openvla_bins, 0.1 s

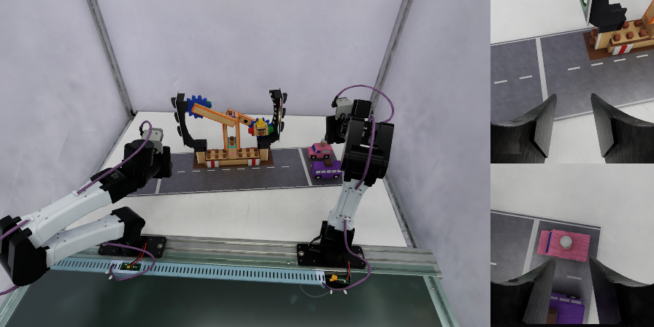R 331 -105 1108, -19 -21 96, 97 -16 15, 42. L -274 0 974, 12 -39 91, 99 8 -10, 43. Camera 819, -1 -73 -69

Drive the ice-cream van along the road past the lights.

127 129 133 128 128 128 121 128 128 128 128 128 128 122
